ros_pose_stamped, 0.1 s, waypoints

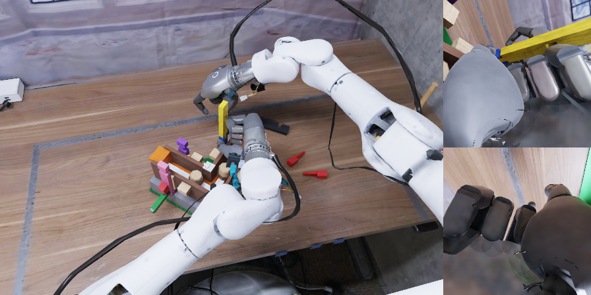R 673 -24 116, 0 7 -100, -76 -65 -4, 25, tips -31 -140 247, -30 -176 249, -8 -135 151, 11 -139 143, 32 -146 135. L 549 -29 173, 63 60 -49, 72 -69 8, 20, tips -20 153 238, -20 180 239, 0 141 147, 18 144 139, 35 150 128. Camera 48 86 883, 55 -12 -83, -21 -98 0
right_pose: {position: {x: 0.6735, y: -0.0238, z: 0.1156}, orientation: {x: -0.908, y: 0.417, z: 0.014, w: 0.030}}
right_gripper: {position: 0.0254}
right_thumb: {thumb_x: -0.0309, thumb_y: -0.1402, thumb_z: 0.2468}
right_index: {index_x: -0.0300, index_y: -0.1759, index_z: 0.2493}
right_middle: {middle_x: -0.0082, middle_y: -0.1348, middle_z: 0.1514}
right_ring: {ring_x: 0.0110, ring_y: -0.1385, ring_z: 0.1429}
right_little: {little_x: 0.0323, little_y: -0.1460, little_z: 0.1352}
left_pose: {position: {x: 0.5492, y: -0.0294, z: 0.1734}, orientation: {x: -0.787, y: -0.357, z: -0.476, w: 0.164}}
left_gripper: {position: 0.0198}
left_thumb: {thumb_x: -0.0202, thumb_y: 0.1526, thumb_z: 0.2381}
left_index: {index_x: -0.0198, index_y: 0.1803, index_z: 0.2389}
left_middle: {middle_x: 0.0002, middle_y: 0.1412, middle_z: 0.1465}
left_ring: {ring_x: 0.0179, ring_y: 0.1445, ring_z: 0.1386}
left_little: {little_x: 0.0354, little_y: 0.1500, little_z: 0.1283}

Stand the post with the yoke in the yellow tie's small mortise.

right_pose: {position: {x: 0.6731, y: -0.0235, z: 0.1165}, orientation: {x: -0.908, y: 0.417, z: 0.014, w: 0.031}}
right_gripper: {position: 0.0245}
right_index: {index_x: -0.0300, index_y: -0.1761, index_z: 0.2494}
right_middle: {middle_x: -0.0083, middle_y: -0.1349, middle_z: 0.1513}
left_pose: {position: {x: 0.5466, y: -0.0309, z: 0.1728}, orientation: {x: -0.788, y: -0.355, z: -0.475, w: 0.164}}
left_gripper: {position: 0.0000}
left_thumb: {thumb_x: -0.0203, thumb_y: 0.1524, thumb_z: 0.2382}
left_index: {index_x: -0.0200, index_y: 0.1811, index_z: 0.2392}
left_ring: {ring_x: 0.0179, ring_y: 0.1445, ring_z: 0.1385}
